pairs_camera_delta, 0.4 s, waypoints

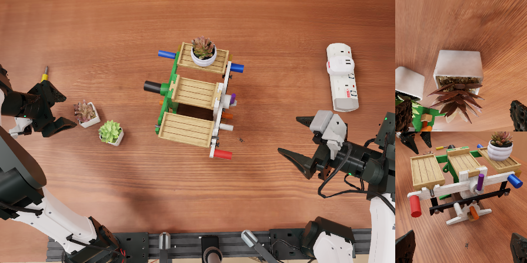R 192 10 668, -77 -34 54, 53 -81 24, 75. L -339 -52 859, 46 6 88, -42 -86 28, 76. Camera 880, -1 -30 -95

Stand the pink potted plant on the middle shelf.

R: position x=+0 y=+0 z=+0 grip=+1 | L: position x=+9 y=+2 z=+9 rotation rx=-0.2 ry=+0.1 rz=+0.1 grip=+1
